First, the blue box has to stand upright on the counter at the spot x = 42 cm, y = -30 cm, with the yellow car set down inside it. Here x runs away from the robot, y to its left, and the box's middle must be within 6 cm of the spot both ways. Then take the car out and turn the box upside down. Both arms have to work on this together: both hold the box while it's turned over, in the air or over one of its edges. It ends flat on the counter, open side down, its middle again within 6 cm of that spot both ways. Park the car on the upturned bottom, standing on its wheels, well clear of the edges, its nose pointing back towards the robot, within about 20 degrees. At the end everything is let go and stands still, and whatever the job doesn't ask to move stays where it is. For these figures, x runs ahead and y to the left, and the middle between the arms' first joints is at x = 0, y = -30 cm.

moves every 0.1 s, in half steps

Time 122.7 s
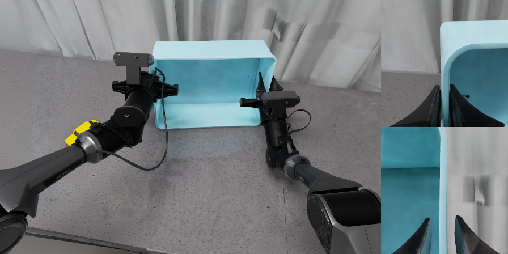C552 R551617396494467594600502507022 L476612391512526596599499488003

R492458489516498497500 L488504500501492504500
R494458491514498500500 L488502500500492502500
R497464492512498500500 L488502502500494502500
R499474494494500499500 L490502502
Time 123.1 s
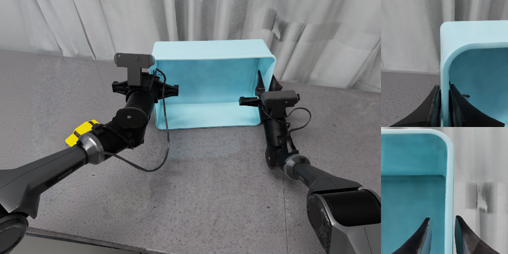C552 R550614396493464593600500508022 L476612390510526596599500490003

R501482496477500498500 L492502503
R502496500461500497500 L494502503
R501516504449500497500 L496502501
R503530504445500498500
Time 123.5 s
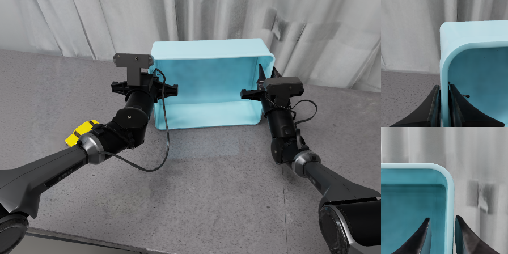C552 R549610395492479598600500508022 L476612390509525596600500491003

R505534503443500498500
R504532501445502498500
R506524501447502497500
R506518499447502499500
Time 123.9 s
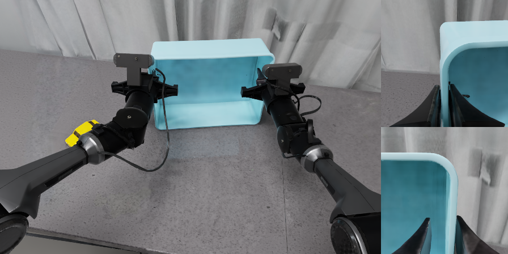C552 R549614395492508599600499508022 L476612390509525596600500491003

R506518499447504499500
R508518497447504499500
R505518495447504499500
R505520493447500499500
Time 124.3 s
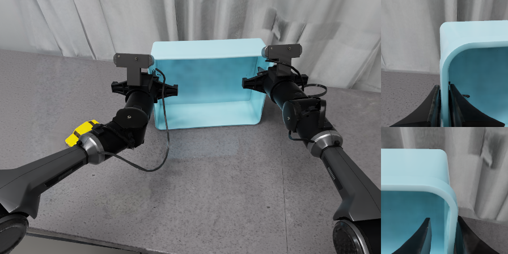C552 R550612395493533594600499508022 L476612390509525596600500491003

R503526495447498499500
R501540496443498500500
R505544493441500500500
R506542491455502500500
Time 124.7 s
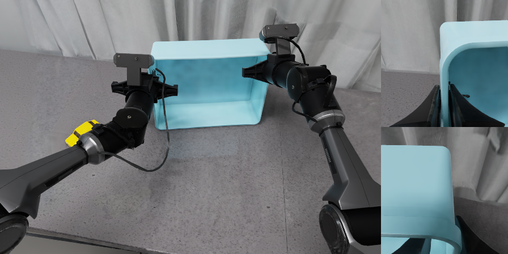C552 R549612396493555583600499510022 L476612390509525596600500491003

R506538489472502501500
R506532491484502503500
R507528495488502502500
R507524495490502502500
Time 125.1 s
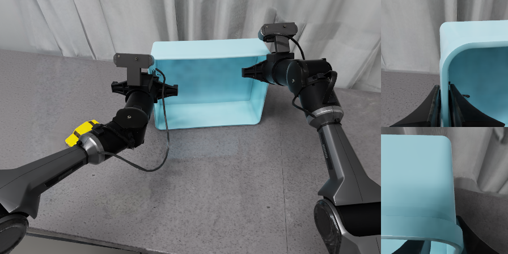C552 R549613395493560580600499510022 L476612390509525596600500491003

R507524495490502502500
R505520495492502503500
R503514495494502503500
R502508498
